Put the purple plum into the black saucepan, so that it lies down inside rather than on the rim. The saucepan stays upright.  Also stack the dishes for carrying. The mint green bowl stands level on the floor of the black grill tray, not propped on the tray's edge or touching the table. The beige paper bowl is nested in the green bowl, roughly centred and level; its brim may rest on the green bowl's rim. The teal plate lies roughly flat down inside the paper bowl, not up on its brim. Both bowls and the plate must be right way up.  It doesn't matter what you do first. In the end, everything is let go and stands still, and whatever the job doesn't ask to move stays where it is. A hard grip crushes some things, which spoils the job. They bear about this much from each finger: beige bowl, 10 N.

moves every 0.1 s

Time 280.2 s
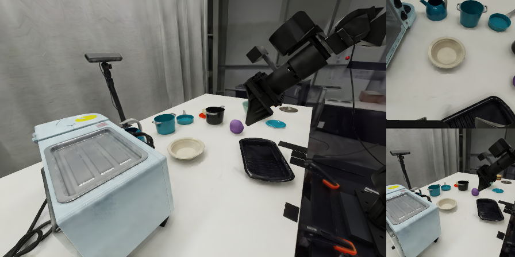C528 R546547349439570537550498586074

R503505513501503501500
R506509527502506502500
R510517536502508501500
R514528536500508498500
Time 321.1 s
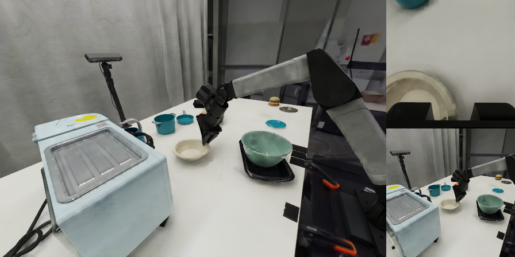C528 R512587382463587532586519547014

R500425510508500510500
R501424511509500510500
R502441510507500508500
R502455509505500507500
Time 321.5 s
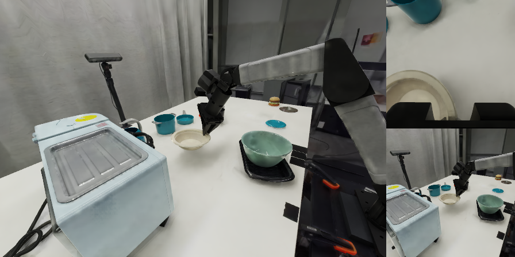C528 R512577382460585535586521547014

R501462509505500506500
R501464508505499506500
R499463509506499507500
R499463509505499507500
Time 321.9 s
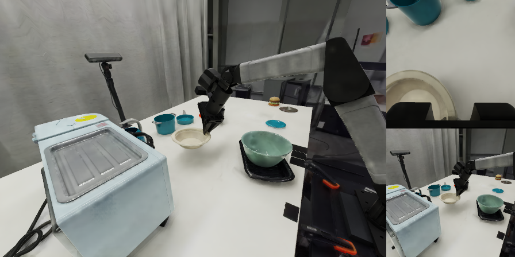C528 R512575383460584535585521548014

R499466507505500506500
R499474504504500505500
R499488499
hold
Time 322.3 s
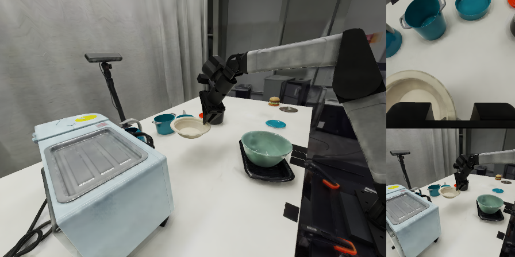C528 R512565385455580540584523548014

R499508499
R499508499
R499508499
R500508499
R500508499
R500508499
R500508499
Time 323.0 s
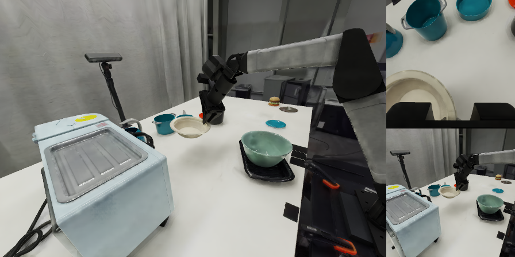C528 R512565385454580540584524549014

R500508499
R501508499
R513505496499499497500
R525503494499498496500
R538496491500497496500
R544477493503497499500
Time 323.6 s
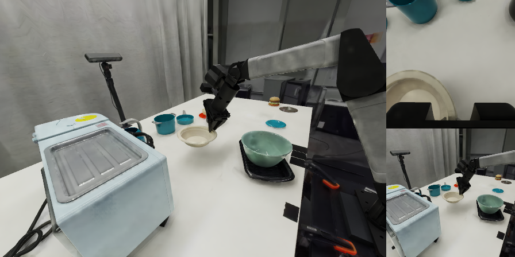C528 R520573382461585534585520549014

R541464495505497502500
R539463495506496503500
R541472492505495501500
R544480491504495499500
